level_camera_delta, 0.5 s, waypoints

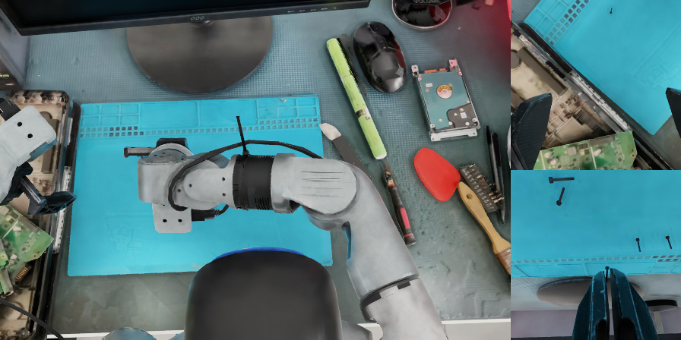R -108 802 310, -3 86 51, -100 -3 -2, 2. L -262 730 252, 36 87 33, 68 -1 -73, 82. Camera 851, 0 94 33, 100 0 0

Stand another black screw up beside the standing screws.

R499499507508498496498 L500500500500500500501
